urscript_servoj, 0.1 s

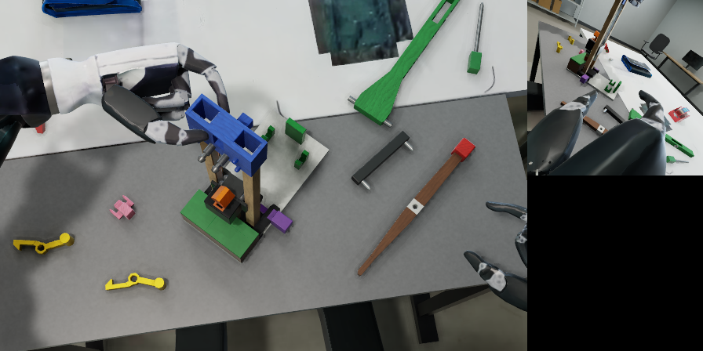R joints 7 -62 32 -25 5 -19 -44, 320 -249 177, 52 84 -16, 77 -38 51, 56, tips 20 83 175, 23 156 191, 2 93 123, -16 98 125, -34 101 121. L joints -75 48 -60 19 -71 5 -44, 431 48 346, -69 -73 -1, 73 -69 0, 25, tips 12 92 169, 14 138 180, 20 94 118, 37 92 111, 53 94 119. Camera 182 26 1018, 27 -3 -96, -11 -99 0
servoj([0.1289, -1.0847, 0.5652, -0.4353, 0.0937, -0.3230, -0.7751]) # right
rq_move(93) # right
set_thumb([0.020, 0.083, 0.175]) # right
set_index([0.023, 0.156, 0.191]) # right
set_middle([0.002, 0.093, 0.123]) # right
set_ring([-0.016, 0.098, 0.125]) # right
set_little([-0.034, 0.101, 0.121]) # right
servoj([-1.3109, 0.8380, -1.0515, 0.3258, -1.2326, 0.0834, -0.7743]) # left
rq_move(184) # left
set_thumb([0.012, 0.092, 0.169]) # left
set_index([0.014, 0.138, 0.180]) # left
set_middle([0.020, 0.094, 0.118]) # left
set_ring([0.037, 0.092, 0.111]) # left
set_little([0.053, 0.094, 0.119]) # left

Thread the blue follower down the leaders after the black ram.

rq_move(87) # right
set_thumb([0.020, 0.084, 0.175]) # right
servoj([-1.3012, 0.8420, -1.0499, 0.3197, -1.2405, 0.0818, -0.7641]) # left
rq_move(255) # left
set_index([0.014, 0.137, 0.180]) # left
